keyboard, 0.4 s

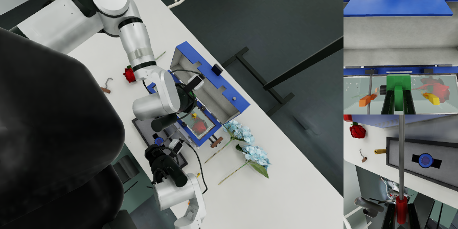R -75 678 -7, -38 82 43, 54 57 -62, 14. L 63 619 209, 43 82 37, 65 0 -76, 10. Camera 894, 0 98 22, 100 0 0

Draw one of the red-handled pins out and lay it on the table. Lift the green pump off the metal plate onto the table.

R> x8 L> d1 r27 w22 k2 q1 l1 x10
